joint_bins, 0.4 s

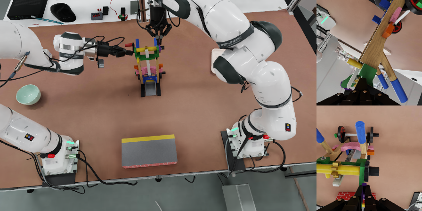R joints -103 -35 125 -71 39 74 27, 412 -68 349, -37 1 -93, 3 -100 -3, 7. L joints -31 -1 -1 -138 -101 128 -75, 412 86 285, 4 -94 -35, 86 21 -47, 0. Camera -264 -18 1050, 42 -2 -91, -8 -100 -1

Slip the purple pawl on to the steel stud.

129 129 127 127 128 129 127 0 128 128 128 128 128 128 128 0
